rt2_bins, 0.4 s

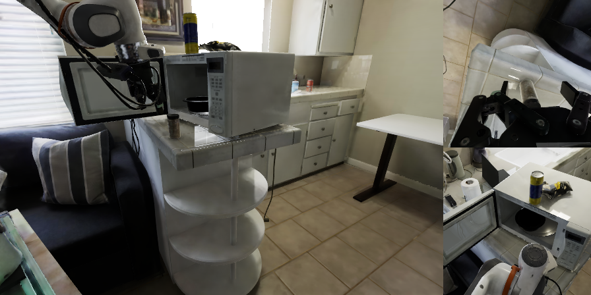R 480 9 122, 24 9 -97, -3 100 8, 88. Camera 59 -628 271, 73 58 -36, 62 -78 -1

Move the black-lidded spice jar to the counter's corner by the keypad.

0 147 135 134 123 108 130 0
